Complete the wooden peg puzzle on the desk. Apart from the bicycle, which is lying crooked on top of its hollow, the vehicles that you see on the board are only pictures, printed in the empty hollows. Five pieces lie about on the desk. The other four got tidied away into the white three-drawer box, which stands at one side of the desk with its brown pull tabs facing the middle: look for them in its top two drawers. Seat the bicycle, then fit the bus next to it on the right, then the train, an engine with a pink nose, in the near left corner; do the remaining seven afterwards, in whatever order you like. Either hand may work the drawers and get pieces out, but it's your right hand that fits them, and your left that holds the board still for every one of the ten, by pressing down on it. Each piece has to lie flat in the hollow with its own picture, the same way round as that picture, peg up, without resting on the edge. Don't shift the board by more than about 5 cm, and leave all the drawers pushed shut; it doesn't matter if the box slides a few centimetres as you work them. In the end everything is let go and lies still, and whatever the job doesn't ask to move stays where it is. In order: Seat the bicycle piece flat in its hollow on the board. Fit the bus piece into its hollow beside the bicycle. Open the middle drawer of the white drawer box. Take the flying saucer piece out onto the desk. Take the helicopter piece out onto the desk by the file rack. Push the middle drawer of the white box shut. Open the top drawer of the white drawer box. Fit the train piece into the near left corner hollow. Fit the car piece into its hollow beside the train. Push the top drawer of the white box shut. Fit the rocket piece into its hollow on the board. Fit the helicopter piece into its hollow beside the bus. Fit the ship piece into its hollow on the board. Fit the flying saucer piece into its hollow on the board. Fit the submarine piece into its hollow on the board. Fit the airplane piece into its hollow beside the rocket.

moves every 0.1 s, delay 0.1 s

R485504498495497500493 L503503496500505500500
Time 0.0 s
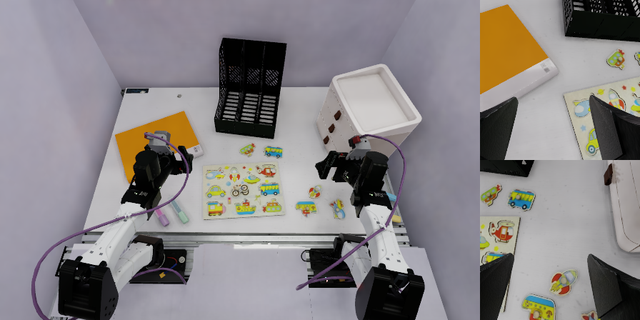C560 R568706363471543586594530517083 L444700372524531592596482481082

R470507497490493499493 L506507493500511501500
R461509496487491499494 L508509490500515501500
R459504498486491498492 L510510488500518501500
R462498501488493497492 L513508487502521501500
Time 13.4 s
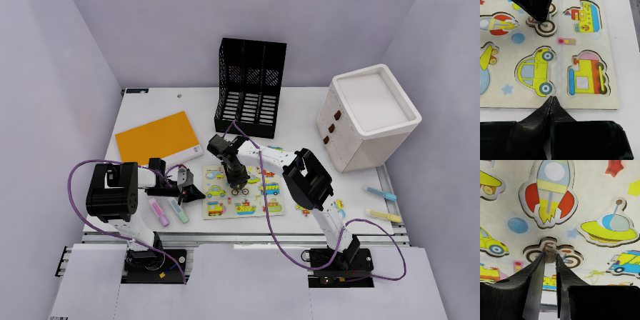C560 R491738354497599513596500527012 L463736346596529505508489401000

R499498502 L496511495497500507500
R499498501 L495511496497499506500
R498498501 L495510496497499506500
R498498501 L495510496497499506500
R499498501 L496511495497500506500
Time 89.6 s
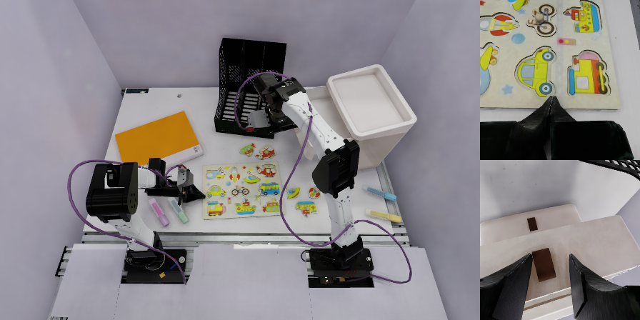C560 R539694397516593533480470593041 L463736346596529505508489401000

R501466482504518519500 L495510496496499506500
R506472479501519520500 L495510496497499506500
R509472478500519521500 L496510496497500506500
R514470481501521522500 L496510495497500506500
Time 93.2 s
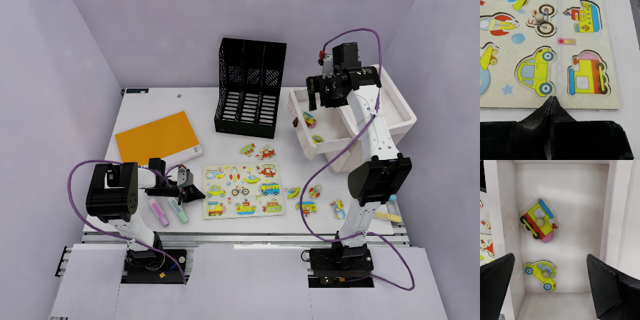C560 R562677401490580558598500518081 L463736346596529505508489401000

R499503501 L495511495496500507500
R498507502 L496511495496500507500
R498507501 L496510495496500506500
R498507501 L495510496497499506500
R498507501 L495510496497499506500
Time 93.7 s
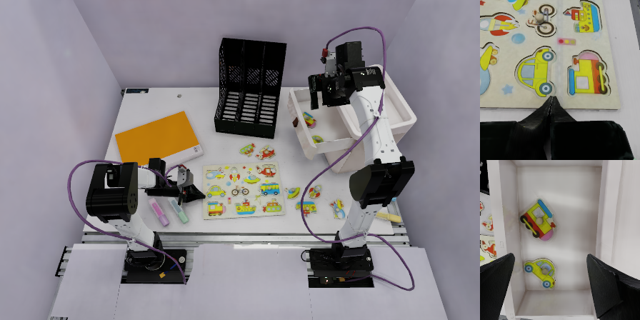C560 R563675401490579560598500517081 L463736346596529505508489401000

R498506502 L496510495497499506500
R498505502 L496510495496500506500
R499504502 L496510495497500506500
R499504502 L495511495497500506500
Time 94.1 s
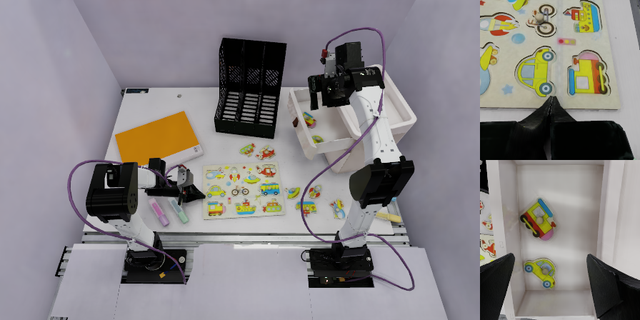C560 R562676401489580559598500518081 L463736346596529505508489401000

R499502501 L495511496497499507500
L495511495497500507500
L496511495496500506500
L496510496497499506500
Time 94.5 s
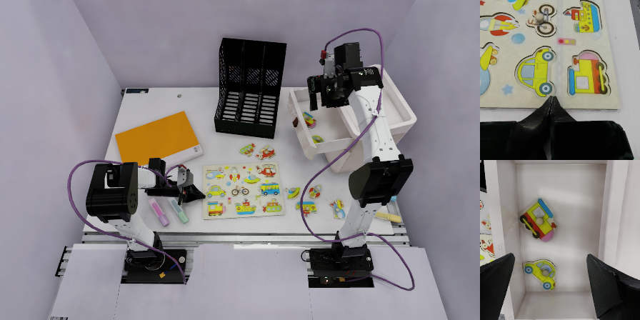C560 R562677401489580558598500518081 L463736346596529505508489401000

L496510495496500506500
L495510495497499506500
L495510496497499506500
L495510495496499506500
R498493501500493498496 L496511495496500506500
R497488501500486497500 L496511495497500506500
R495487502500480495491 L496510495497500506500
R495491499498476494494 L495511495496499507500
R496497494497474493491 L495511495496499507500
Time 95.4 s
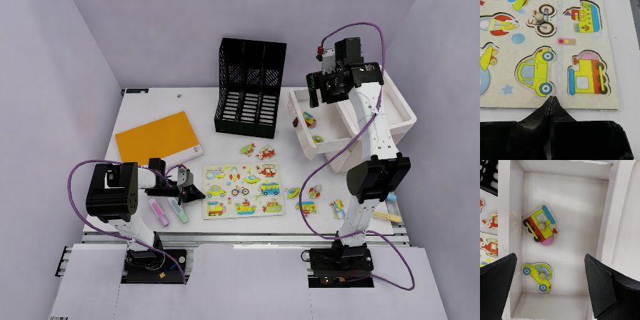C560 R561673404484579559596497529074 L463736346596529505508489401000

R496501493497473493494 L495511495496499506500
R497503491498473493491 L496510496497500506500
R497502492500473494494 L496510495497500506500
R497501493502472494491 L496510495497500506500
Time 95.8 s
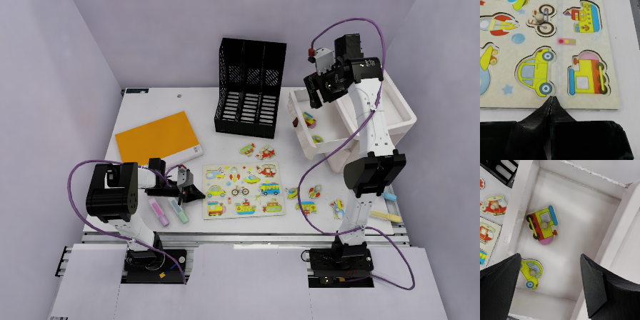C560 R559673404475581554585492551065 L463736346596529505508489401000

R496500495503472494494 L495510496497499506500
R496501495503472494491 L495510495496499506500
R495502496503472495494 L496511495496500506500
R495502496504472495491 L496511495496500507500
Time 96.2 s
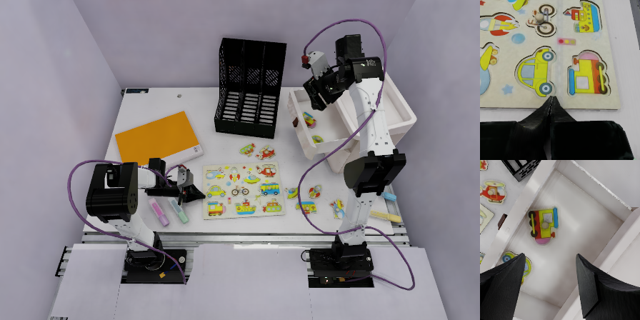C560 R558674403467580549569485571055 L463736346596529505508489401000

R496502496505472495494 L496511495496500507500
R495502495505472495491 L495510496497499506500
R495503494505472495494 L495510496496499506500
R495506494504471496491 L495510496496499506500
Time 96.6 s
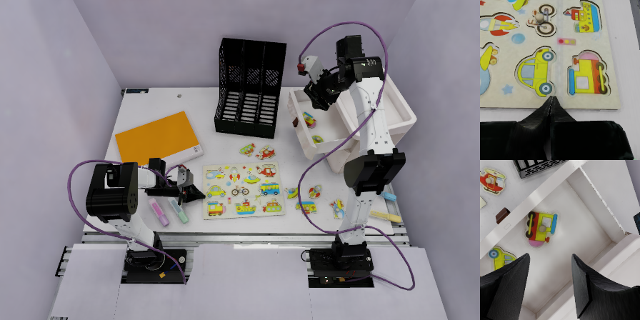C560 R557674404460579546551478583046 L463736346596529505508489401000

R495508494504471496494 L496510495497500506500
R495510495504471497491 L496510495497500506500
R494510495505471497494 L495510495497499506500
R494513495504470497491 L495510495496499506500
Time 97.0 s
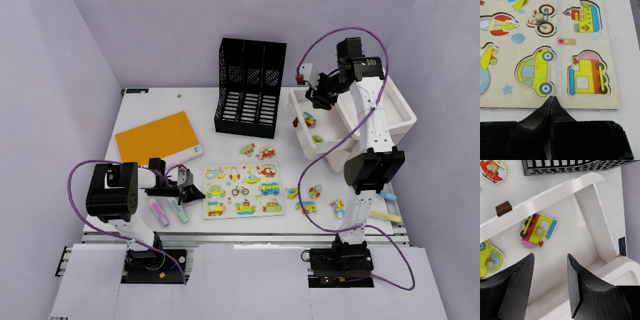C560 R556676404452579539523469592035 L463736346596529505508489401000

R494518495503470497494 L495511495496499506500
R496527496498476498500 L496511495496500507500
R497528497495483499500 L496511495497500507500
R498523496494489500500 L496510495497500506500
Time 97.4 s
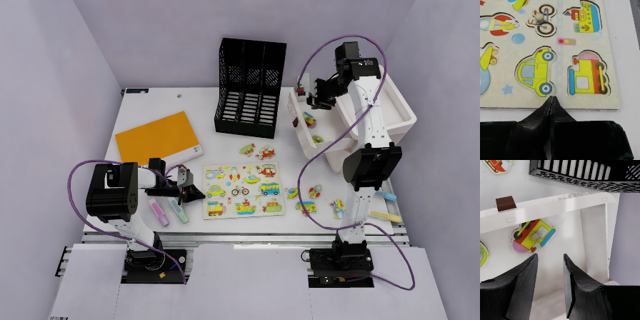C560 R555682405447580529498465594028 L463736346596529505508489401000

R499519494495493501500 L495510496496499506500
R499513493496496502500 L495510496496499506500
R499511492496498502500 L495510495496499506500
R499509493497498502500 L496510495497500506500
